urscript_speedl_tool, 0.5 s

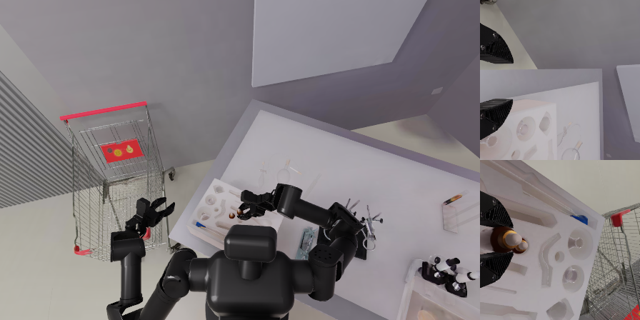R -12 1239 466, -61 79 6, 10 0 99, 30. L -368 1180 499, 42 52 74, 87 -1 -49, 45. Camera 1478, -1 85 53, 100 1 0

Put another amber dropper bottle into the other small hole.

speedl(in_tool([-0.003, -0.007, 0.017, -0.01, -0.03, 0.01]), a=5) # right
rq_move(212) # right
speedl(in_tool([0.000, 0.000, 0.000, 0.00, 0.00, 0.00]), a=5) # left
rq_move(144) # left
